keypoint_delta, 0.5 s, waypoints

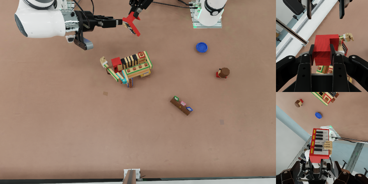R -80 636 530, 80 44 41, -59 51 62, 71. L -8 649 575, -44 41 -79, -59 53 61, 32. Camera 1050, 1 95 32, 100 -2 0

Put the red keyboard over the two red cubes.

R523514510496507507498497502 L500500500518482481481515519
